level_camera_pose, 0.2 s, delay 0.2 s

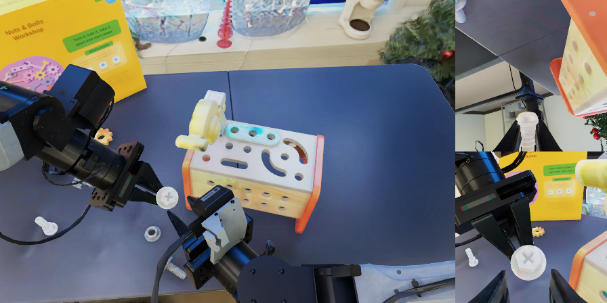R -59 418 176, -68 12 72, 73 7 68, 32. L -103 454 214, 68 73 -12, 33 -16 93, 12. Camera 631, 1 83 56, 100 -1 0
R485605294432512572573507568032 L474614303568573488533484593012

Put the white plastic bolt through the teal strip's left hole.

R481605297430512570571506570032 L474614303568573488533484593001
